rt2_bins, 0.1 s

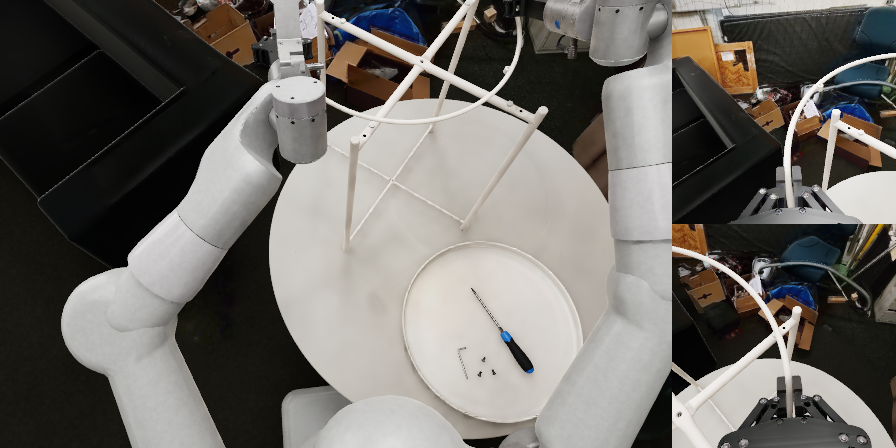R 711 -315 607, 83 5 -55, 11 -99 7, 6. L 667 79 611, 92 9 -37, 8 -100 -6, 7. Camera 128 49 1113, 39 -4 -92, -11 -99 0

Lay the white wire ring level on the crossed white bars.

0 128 124 124 129 129 128 255 128 124 125 128 128 127 255
